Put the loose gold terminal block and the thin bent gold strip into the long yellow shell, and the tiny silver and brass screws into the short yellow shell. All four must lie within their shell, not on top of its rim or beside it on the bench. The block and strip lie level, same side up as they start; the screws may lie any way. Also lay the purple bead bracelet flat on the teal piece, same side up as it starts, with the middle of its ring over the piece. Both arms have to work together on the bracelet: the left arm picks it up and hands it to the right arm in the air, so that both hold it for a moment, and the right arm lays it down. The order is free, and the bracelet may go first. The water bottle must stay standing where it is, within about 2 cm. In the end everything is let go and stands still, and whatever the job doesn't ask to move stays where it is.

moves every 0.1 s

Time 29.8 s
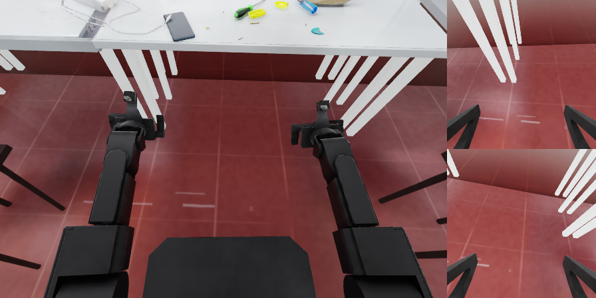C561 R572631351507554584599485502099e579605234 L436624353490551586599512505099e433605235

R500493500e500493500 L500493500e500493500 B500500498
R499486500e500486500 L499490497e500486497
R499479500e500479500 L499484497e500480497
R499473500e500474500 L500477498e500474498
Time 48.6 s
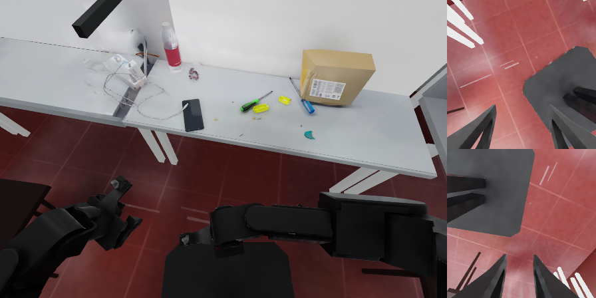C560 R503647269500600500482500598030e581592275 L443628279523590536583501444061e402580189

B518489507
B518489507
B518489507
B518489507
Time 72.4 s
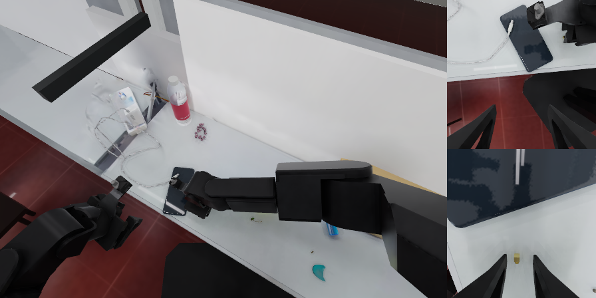C561 R490664288500600500545500590030e562587284 L446631275524590535582501443061e405582186

R497499499
R498499500
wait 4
R500501500
R500502500
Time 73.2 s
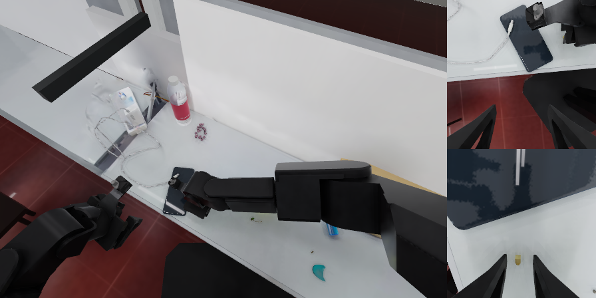C561 R489664289500600500545500589030e562587284 L446631275524590535582501443061e405582186

R500504500
R499504499
R500504499
R500503499500501500495
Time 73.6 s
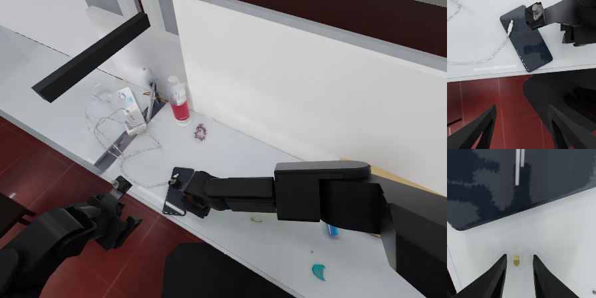C561 R489664289500600500544500590030e561587284 L446631275524590535582501443061e405582186

R500502499500501500495
R500502498500500500492
R502503498500500500492
R502503498500500500492
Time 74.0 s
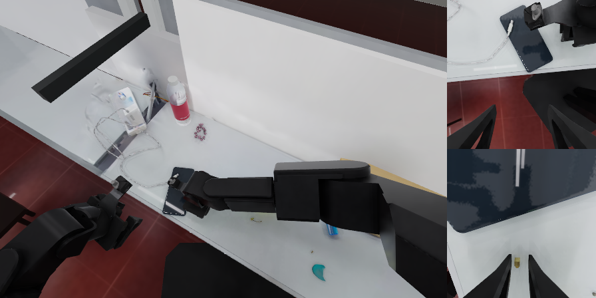C561 R488664289499600501544500590018e561587284 L446631275524590535582501443061e405582186

R502502497499500499492
R503502497499500499493
R502502498500500499495
R502502499500500499495
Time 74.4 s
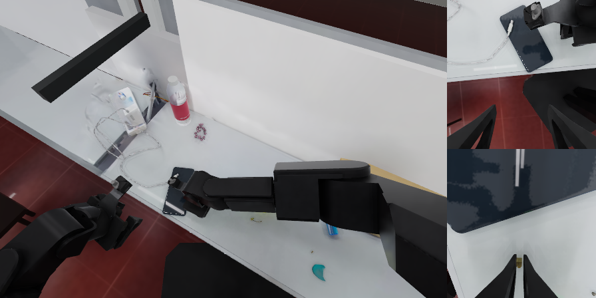C561 R489664289500600501545500589006e561587284 L446631275524590535582501443061e405582186

R502502498499500500495
R502501499
R502501500
R502501500
R502501500500500499506
R502501500
R502501500
R502502500
R500500500
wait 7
R500490500
R500480500
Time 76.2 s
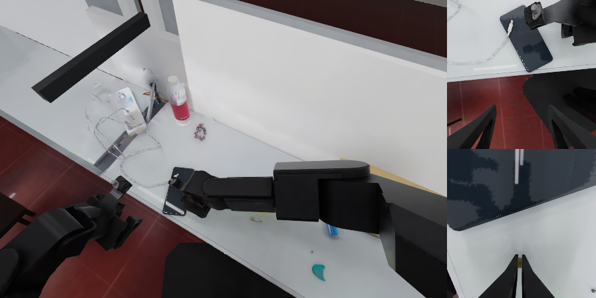C561 R490664289502600499545499589004e562587285 L446631275524590535582501443061e405582186

R509465498500495502500
R517451500501491504500
R544465504502485503500
R556482500501479503500e558468516
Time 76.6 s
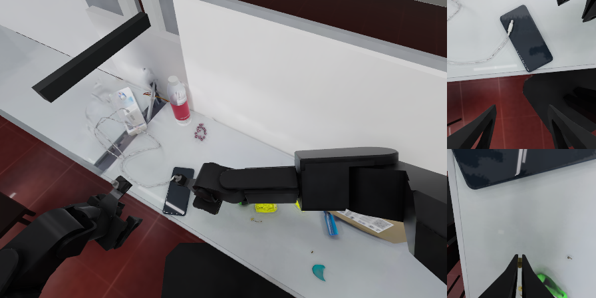C561 R500652288500600500531500595004e574580289 L446631275524590535582501443061e405582186

R567493496500478501500e560466512
R567492499501478500500
R563492498501479501500
R562493497501479501500
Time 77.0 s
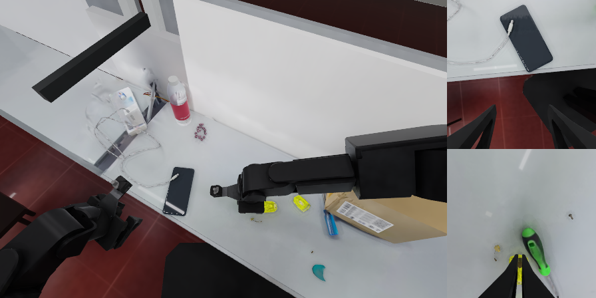C561 R525653288500600499500501600004e594569292 L446631275524590535582501443061e405582186

R554499497500483500500
R545505499501486500500
R522510499501492500500
R511513500e504505494
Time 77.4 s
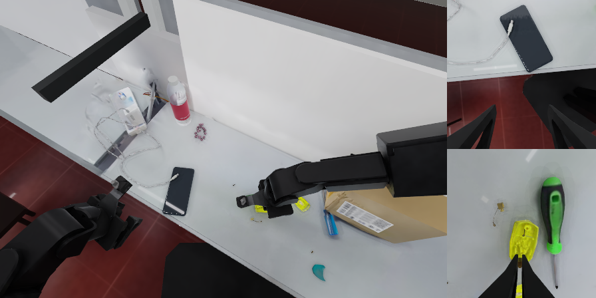C561 R540656287500600500483500599004e603563291 L446631275524590535582501443061e405582186

R502511503e501508494
R501509498
R497504497
R496501499
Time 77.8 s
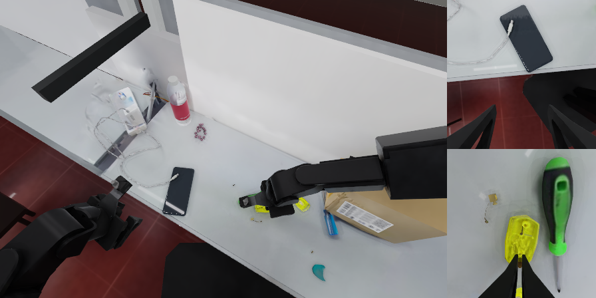C561 R542659288502600500484500599004e604564290 L446631275524590535582501443061e405582186

R495500499
R494499498
R494499498
R494498497
R494498497
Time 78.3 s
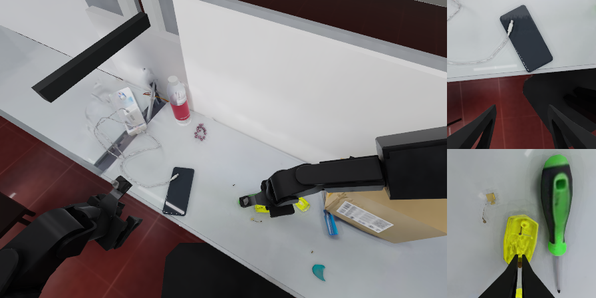C561 R542660288502600500484500599004e604564290 L446631275524590535582501443061e405582186

R494498497
R495498498
R497498499
hold
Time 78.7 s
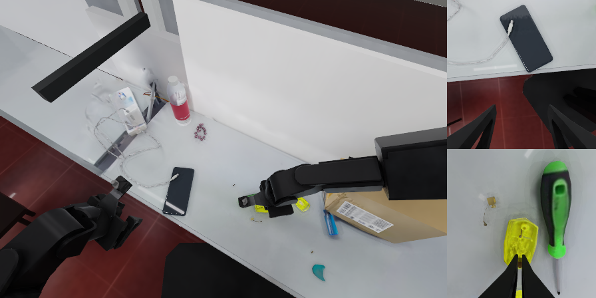C561 R541660288501600500484500599004e603565289 L446631275524590535582501443061e405582186

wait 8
R500502498
R500505497499500500500
R500505497
R501506500
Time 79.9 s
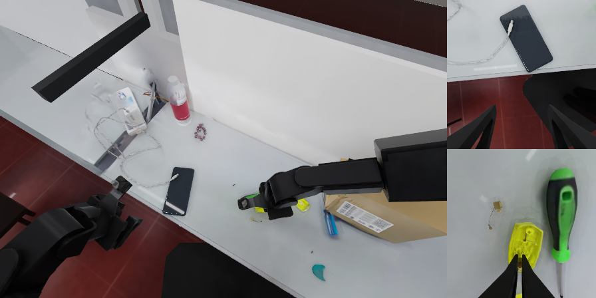C561 R540660286500600499483500599004e603566289 L446631275524590535582501443061e405582186

R501508501
R502509501
R504507501
R504504503
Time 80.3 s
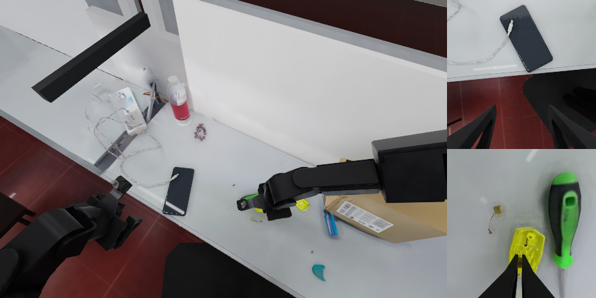C561 R539661286499600499483501599004e603566289 L446631275524590535582501443061e405582186

R503503503
R503503503
R504504503
R503502502
R501501502
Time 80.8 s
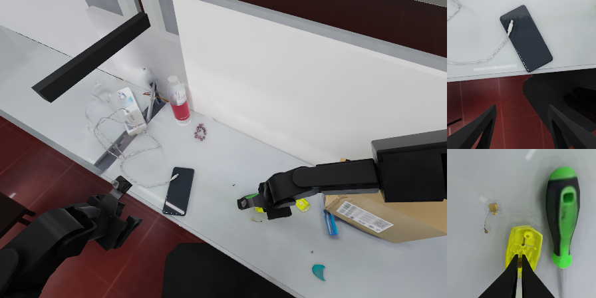C561 R540662287500600500484500599004e602566289 L446631275524590535582501443061e405582186

hold
hold
hold
hold
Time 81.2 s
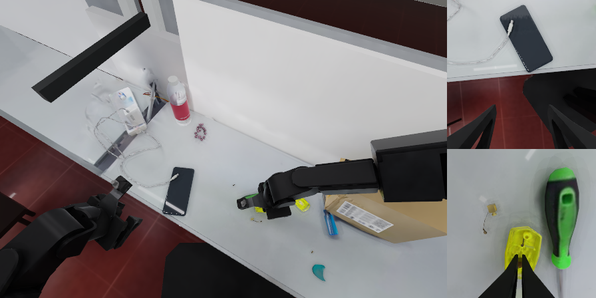C561 R540662287500600500484500599004e602566289 L446631275524590535582501443061e405582186

R501499500500500500514
R500499500500500500508
hold
hold
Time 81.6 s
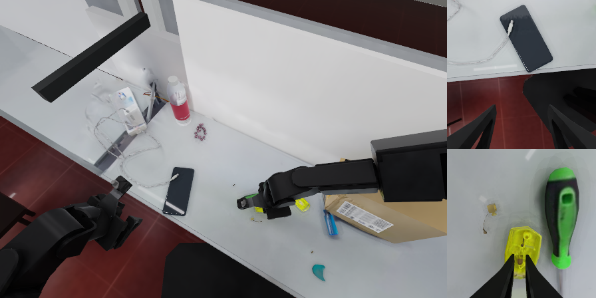C561 R540662287500600500484500599012e602566289 L446631275524590535582501443061e405582186

hold
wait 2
R501491503
R501483505
R493471506500496501500
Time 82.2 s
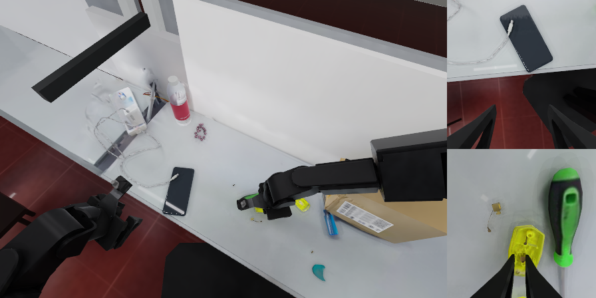C561 R540660286501600498482502598012e601565290 L446631275524590535582501443061e405582186

R485460511501492501500
R468469526502483502509
R453484535501475503509
R445496543502473501512
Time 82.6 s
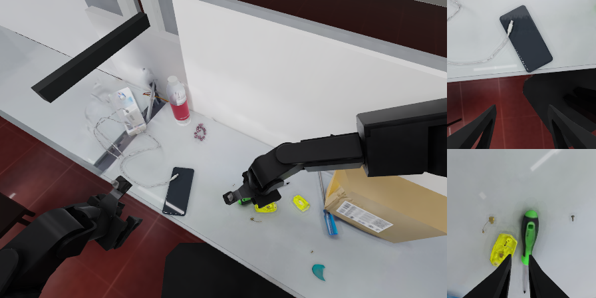C561 R525650293498600496456502590021e592559299 L446631275524590535582501443061e405582185

R455501547504474499508e438488527
R474511538504483497507e454496514
R482517528502493498500
R494519516501497499500
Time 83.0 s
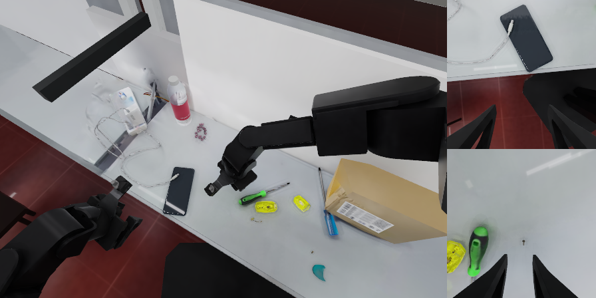C561 R513654305498600499436499577029e574558305 L446631275524590535582501443061e405582186

R501518508
R506514502
R504512498
R501508495
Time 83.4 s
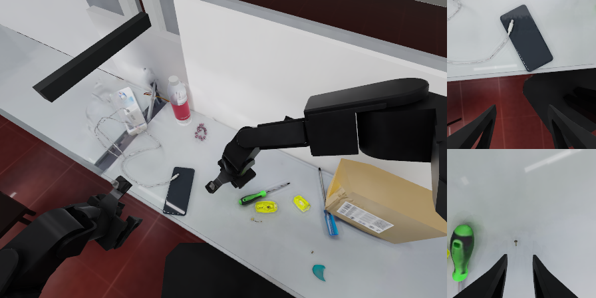C561 R513657308499600500436499577029e571559305 L446631275524590535582501443061e405582186

R501506496
R501505496
R501504496
R501504495
R501504496
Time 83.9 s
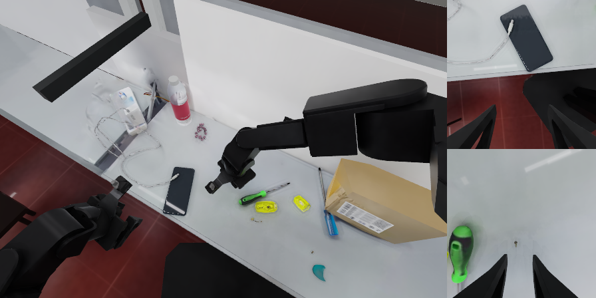C561 R513658307499600500436499577029e571559305 L446631275524590535582501443061e405582186

R501504496
R501503497
hold
hold
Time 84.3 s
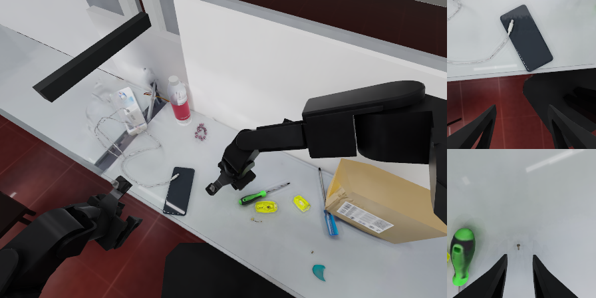C561 R514659307499600500436500577029e570560304 L446631275524590535582501443061e405582186

hold
R499502498
R498504496500500499500
R497505494
R497506496
R499507499
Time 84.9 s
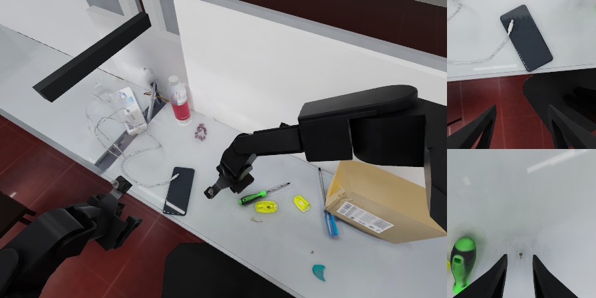C561 R513661305500600499436501577029e569561304 L446631275524590535582501443061e405582186

R501507502
R501505501
R501502500
hold
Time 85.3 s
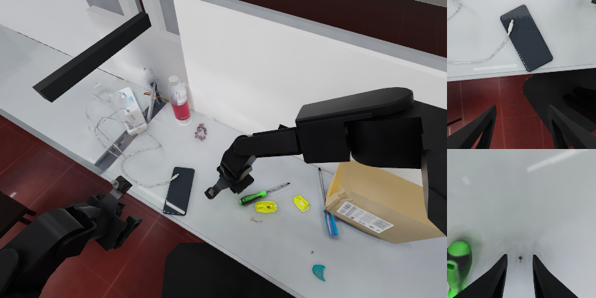C561 R513663305500600500436501577029e568562303 L446631275524590535582501443061e405582186

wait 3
R500501500
R500503500
R500504500
R500504500
R500504501
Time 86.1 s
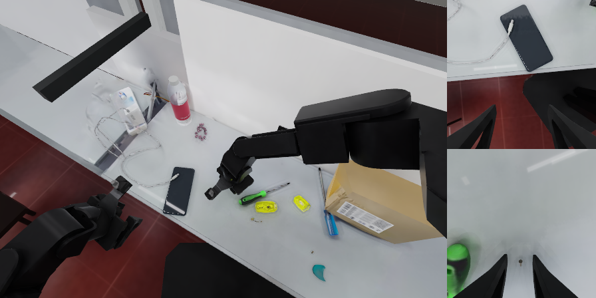C561 R513664305500600500436500577029e568563303 L446631275524590535582501443061e405582186

R500503501500500499495
R500501501500501499495
R502501500500501499492
R503501499500501500492
